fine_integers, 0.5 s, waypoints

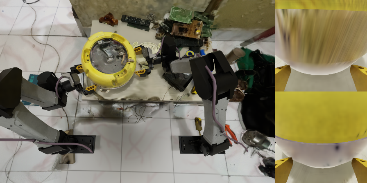R 402 13 77, -17 98 -6, 97 17 17, 94. L 329 235 66, 47 -88 -10, -88 -45 -15, 94. Camera 91 -4 644, 27 0 -96, 0 -100 0
40181,1332,7652,-10273,-14494,-11806,9383,32866,23490,6640,16018,-11389,15956,9400

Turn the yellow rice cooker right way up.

37026,1881,9768,-9290,-14762,-11575,9400,30535,20888,8536,14507,-12398,15722,9400
